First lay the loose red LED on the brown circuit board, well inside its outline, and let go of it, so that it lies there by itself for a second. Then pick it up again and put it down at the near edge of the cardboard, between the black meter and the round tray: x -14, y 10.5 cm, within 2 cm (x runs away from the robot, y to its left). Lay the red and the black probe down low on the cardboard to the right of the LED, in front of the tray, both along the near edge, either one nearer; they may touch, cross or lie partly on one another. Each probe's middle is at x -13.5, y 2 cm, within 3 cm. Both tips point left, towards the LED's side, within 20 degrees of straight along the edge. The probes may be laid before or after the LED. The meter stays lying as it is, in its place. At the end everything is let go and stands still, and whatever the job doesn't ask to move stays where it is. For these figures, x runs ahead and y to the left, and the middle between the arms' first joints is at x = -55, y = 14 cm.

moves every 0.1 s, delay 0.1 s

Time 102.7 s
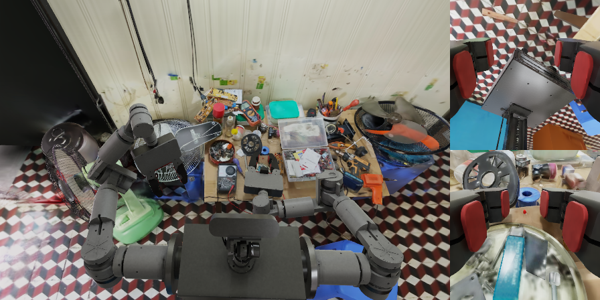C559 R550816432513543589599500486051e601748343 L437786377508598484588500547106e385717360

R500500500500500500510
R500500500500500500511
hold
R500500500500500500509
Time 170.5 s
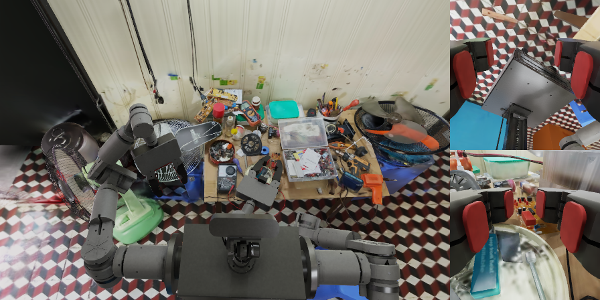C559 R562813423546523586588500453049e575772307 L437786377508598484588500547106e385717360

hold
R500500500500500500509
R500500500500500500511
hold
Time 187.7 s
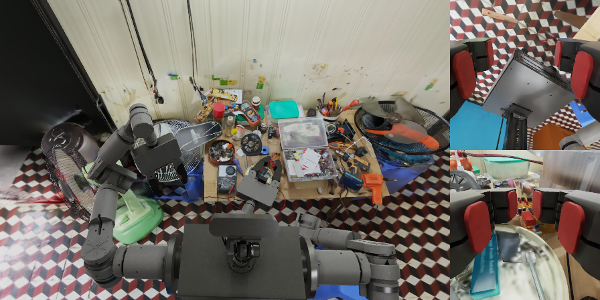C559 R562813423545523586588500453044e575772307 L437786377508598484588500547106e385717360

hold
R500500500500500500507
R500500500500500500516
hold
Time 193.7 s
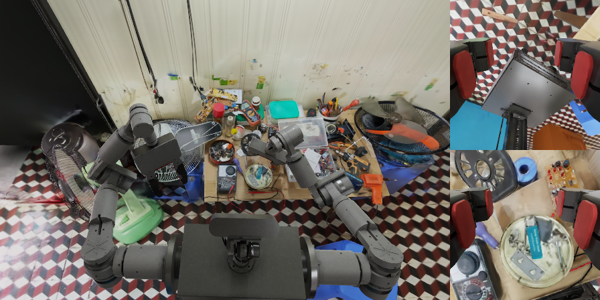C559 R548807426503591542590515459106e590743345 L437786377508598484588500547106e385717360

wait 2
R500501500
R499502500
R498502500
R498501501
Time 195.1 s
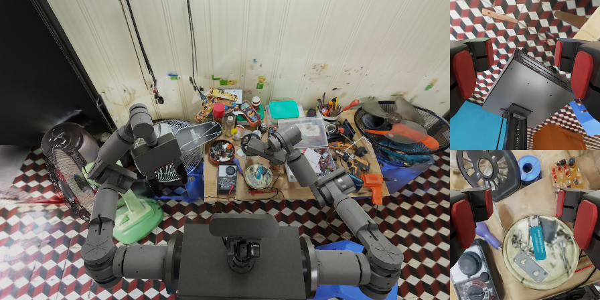C559 R546808427503591542590516459106e591741346 L437786377508598484588500547106e385717360

R499502501
R499502500e505496503
R498502500e505495504
R497502500
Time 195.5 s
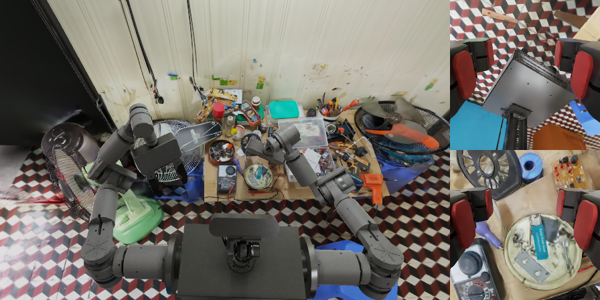C559 R545809427503591541590516460106e591740346 L437786377508598484588500547106e385717360

hold
R499502500
R500503500
R500503500
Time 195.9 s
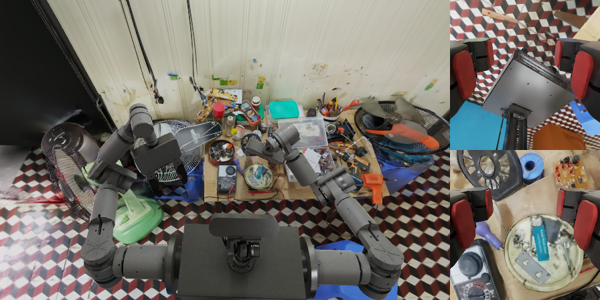C559 R545809428503591542590516460106e592740346 L437786377508598484588500547106e385717360

R500502500
R500502500
R500502500e505497503
R500503500e506497503
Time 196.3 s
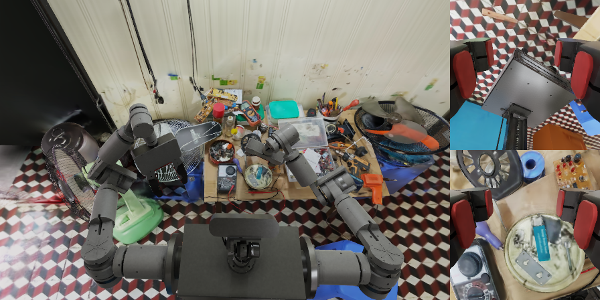C559 R545810427503591542590516460106e592740346 L437786377508598484588500547106e385717360

R499503499
R500503500
R500503500
R500502500
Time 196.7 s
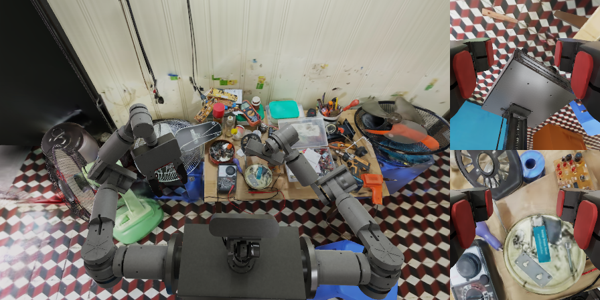C559 R545811428503591542590516460106e593740347 L437786377508598484588500547106e385717360

hold
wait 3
R500501499
R500502499
R500502499
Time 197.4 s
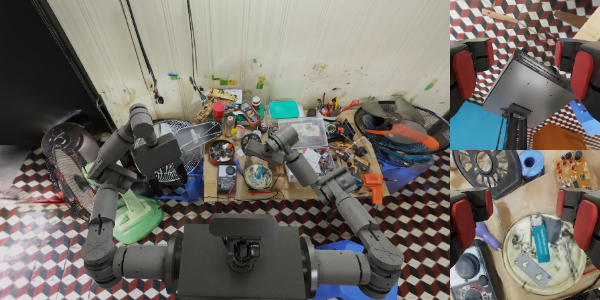C559 R545812427503591542590516459106e593740347 L437786377508598484588500547106e385717360

R500500500
R500500500
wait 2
R499500499
R499500498
R498500498
hold
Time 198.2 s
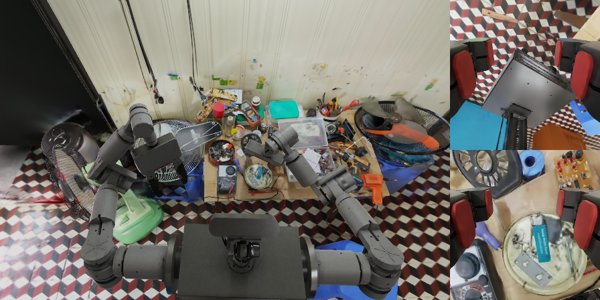C559 R544812427503591542590516459106e593740346 L437786377508598484588500547106e385717360

hold
R499500499
R498500498
R498500498
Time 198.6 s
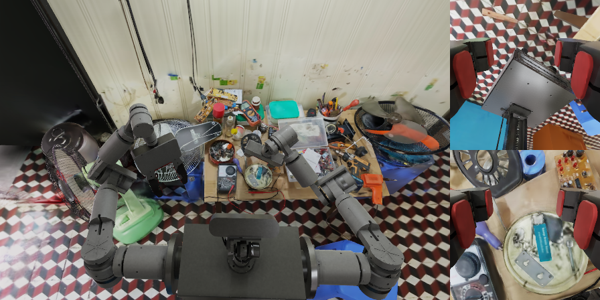C559 R544812427503591542590516459106e593741346 L437786377508598484588500547106e385717360

R498500498e504496502
R498500498e505496503
R498500499
hold
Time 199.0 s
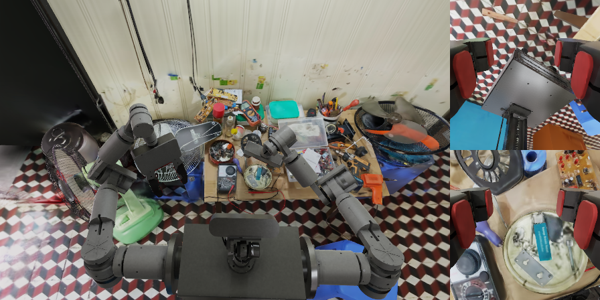C559 R543812426503591542590516460106e593740347 L437786377508598484588500547106e385717360

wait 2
R501500500
R502500500
R502501500
R502501500500500501500
R502501500
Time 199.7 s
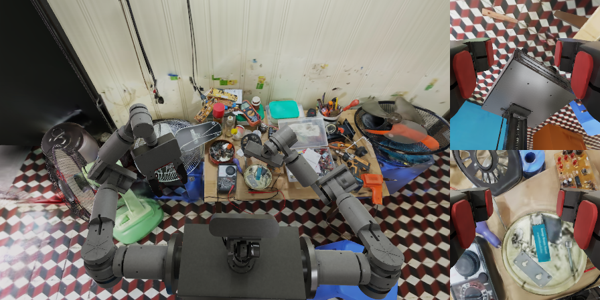C559 R544813426503591542590516459106e594740347 L437786377508598484588500547106e385717360

R502503500
R500500500
R500500500
hold
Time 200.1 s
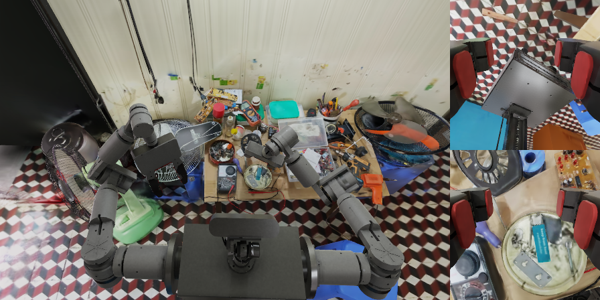C559 R544813426502591542590517460106e595740347 L437786377508598484588500547106e385717360

hold
R498500501500497500500
R496500501500495500500
R498501501500496500500
R498500501500496499500
R497500501500495499500
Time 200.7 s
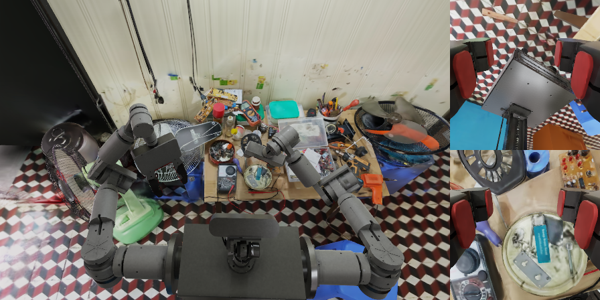C559 R543813427500591542592517464106e596740347 L437786377508598484588500547106e385717360

R497500501500495500500
R497500501500496500500
R498501501500496500500
R497500501500496500500
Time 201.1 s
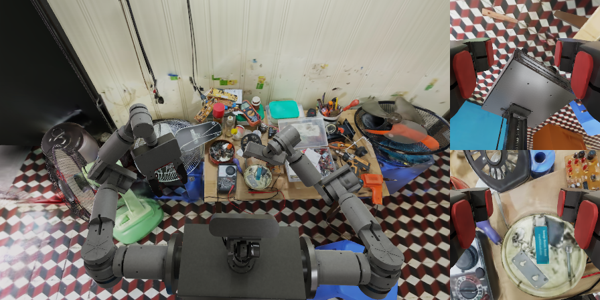C559 R542813427498591542594516470106e597740347 L437786377508598484588500547106e385717360

R498501501500497500500
R498501501500497500500
R498500501500496500500
R497500501500496500500
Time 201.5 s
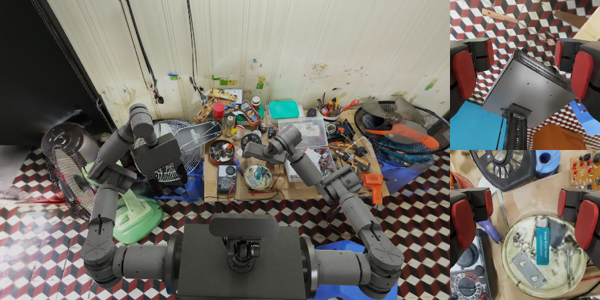C559 R540813427495591542595516475106e598740347 L437786377508598484588500547106e385717360

R498500501500496500500
hold
R499500500500497500500
R498500500500496500500
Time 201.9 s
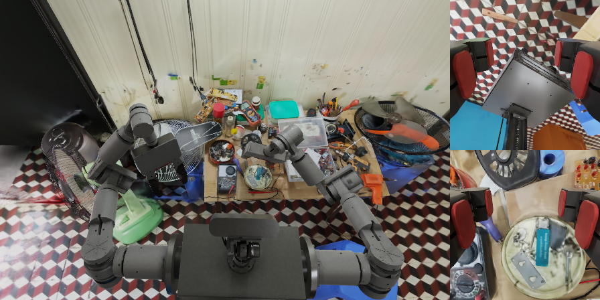C559 R540813428493591541596516479106e599740348 L437786377508598484588500547106e385717360

R498500501500496500500
R498500501500497500500
R498500500500497500500
Re503496502
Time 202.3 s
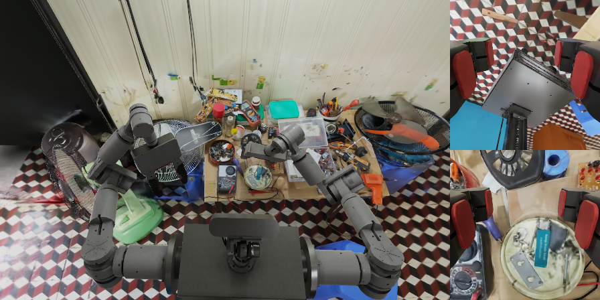C559 R539813428491591541597516485106e600740348 L437786377508598484588500547106e385717360

hold
hold
hold
hold
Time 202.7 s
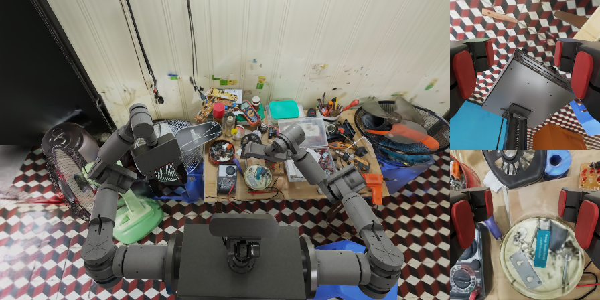C559 R539813428491591541598516486106e601740348 L437786377508598484588500547106e385717360

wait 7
R500499500
R500498500
R501498500
R501498500
R501497500
R500498500
R501499500
R502499500
R503499500
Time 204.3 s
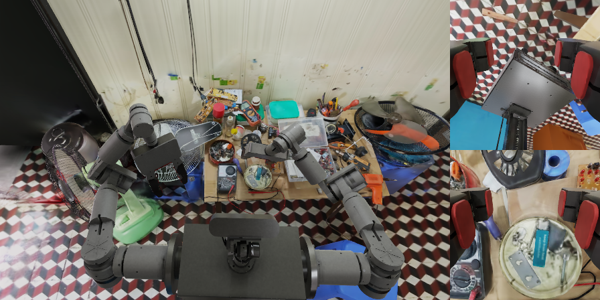C559 R539812428491591541598516486106e602739348 L437786377508598484588500547106e385717360

R503500500
R502500500
R502500500
R502500500
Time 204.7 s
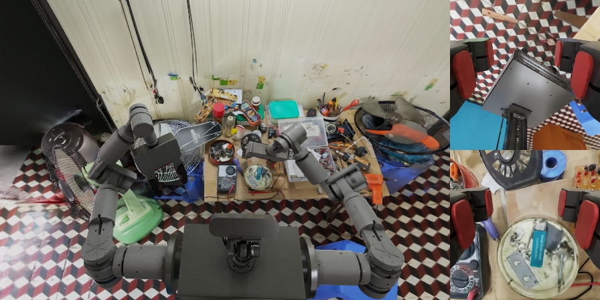C559 R540812428491591541598516486106e603739348 L437786377508598484588500547106e385717360

R502500499
R501501499
R500502500
R500502500
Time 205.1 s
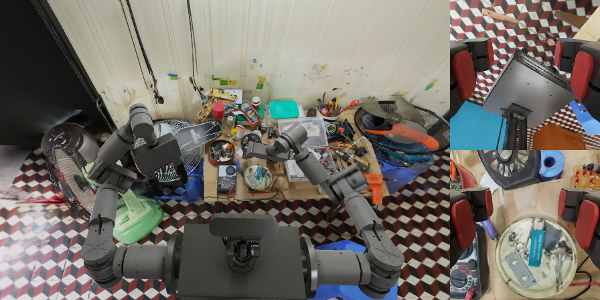C559 R541812428491591541598516486106e603740348 L437786377508598484588500547106e385717360

R501502500
R500502500
R500502500
hold
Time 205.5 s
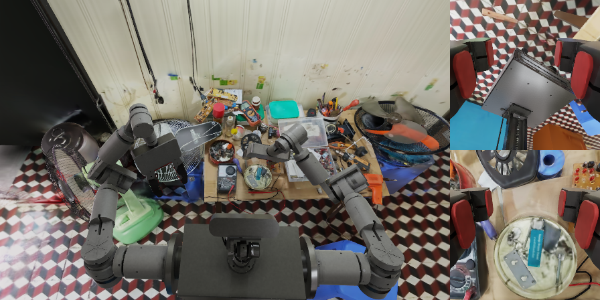C559 R541813427491591541598516486106e604740348 L437786377508598484588500547106e385717360

R500501500
R500502500
hold
R500502501
R500500500
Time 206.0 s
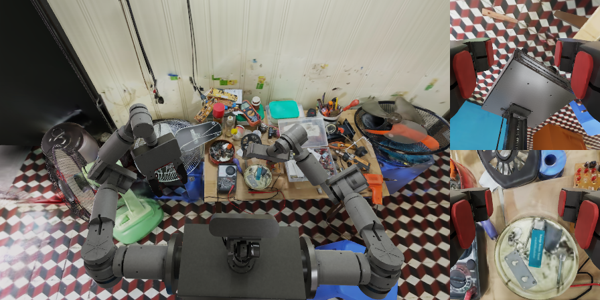C559 R541813428491591541598516486106e604741348 L437786377508598484588500547106e385717360

R500500500
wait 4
R497500500500497500500
R495500501500494500500
R494500501500493500500
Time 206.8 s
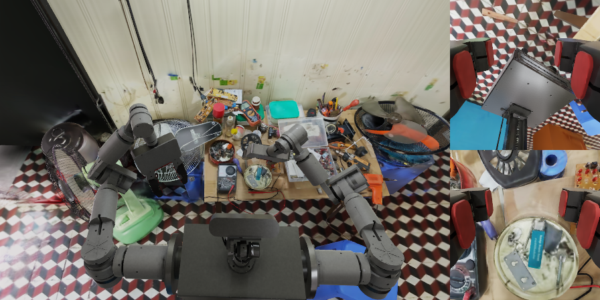C559 R541814428490591541598516487106e604741348 L437786377508598484588500547106e385717360

R494500501500494500500
R497499501500496500500
R497500500500496500500
R496500500501495500500
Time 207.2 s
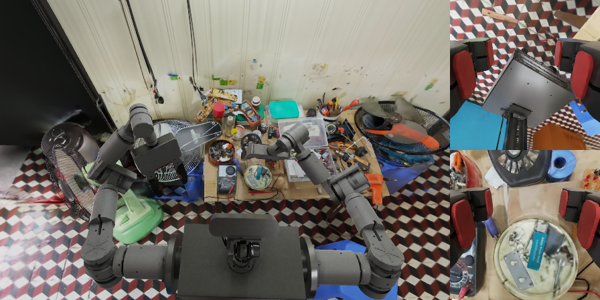C559 R539814428487591540599516497106e605740348 L437786377508598484588500547106e385717360

R496500501501495500500
R496500501500496500500
R497500500500496500500
R497500500500496500500
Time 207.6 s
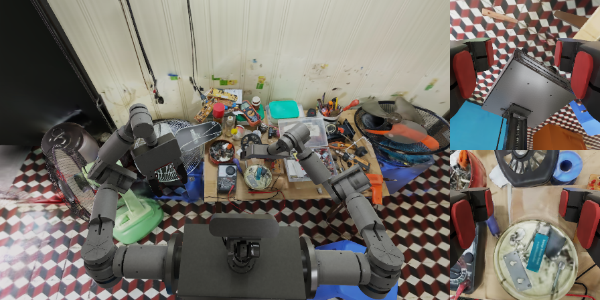C559 R537814429484590540599516503106e606740348 L437786377508598484588500547106e385717360

R497500500500496500500
R497500500500496500500
R498500500500497500500
R498500501500497500500
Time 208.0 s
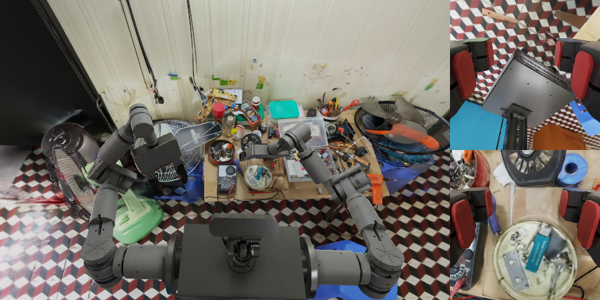C559 R536814429482590539598516509106e606740348 L437786377508598484588500547106e385717360

R497500501500497500500
R497500500500497500500
hold
R499500500500498500500
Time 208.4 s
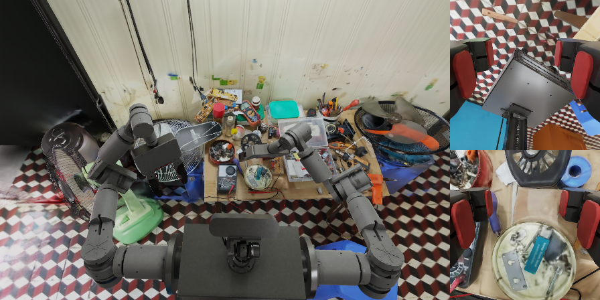C559 R535814429481591538598515513106e606740349 L437786377508598484588500547106e385717360

R498500500500497500500
R497500500500496501500
R497500500501496501500
R498501500500497500500
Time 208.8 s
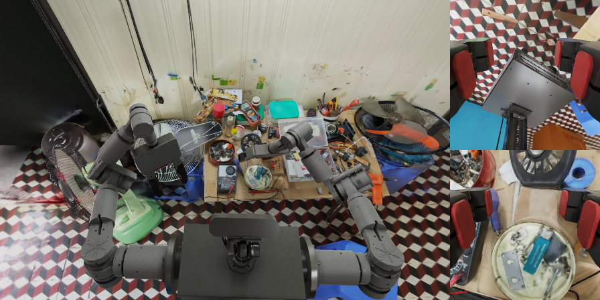C559 R534814429478590537597516518106e607740349 L437786377508598484588500547106e385717360

hold
hold
hold
R500500500
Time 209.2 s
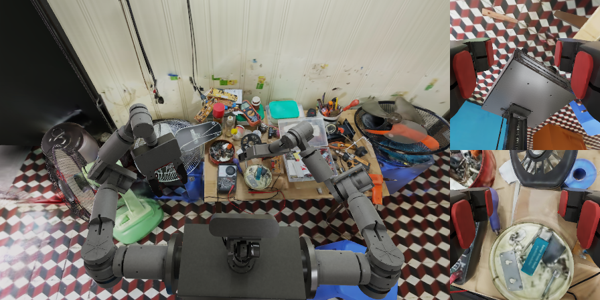C559 R534814429478590537597516520106e608740349 L437786377508598484588500547106e385717360

R500501500
R500500500
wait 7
R498501500
R497501500
R497500500
R498501500
R498501500
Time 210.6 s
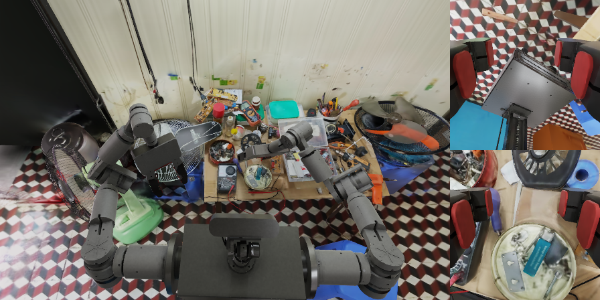C559 R533814429478590537597516520106e607740349 L437786377508598484588500547106e385717360

R498501500
R498501500
R498500500
R498500500
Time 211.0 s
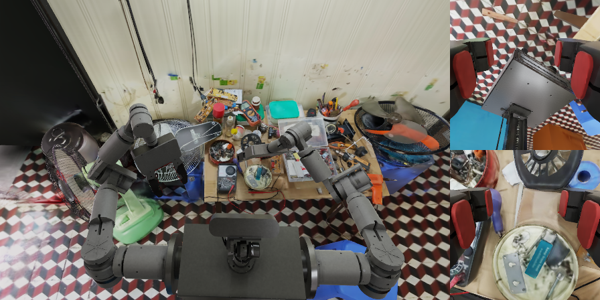C559 R532814430478590537597516520106e606740349 L437786377508598484588500547106e385717360

R497500500
R497500500
R498500500
R498500500
